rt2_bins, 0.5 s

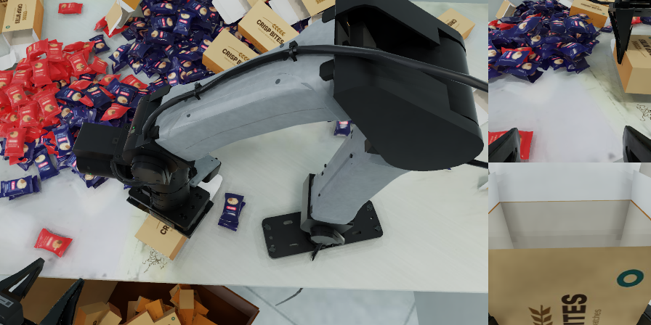R 60 -155 50, -10 13 -99, -66 -75 -4, 66. L -2 25 65, 81 -56 -17, -57 -82 -1, 70. Camera -127 -236 610, 42 -9 -90, -20 -98 0

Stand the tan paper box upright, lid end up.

0 127 143 147 126 74 171 88 128 128 128 128 128 128 74
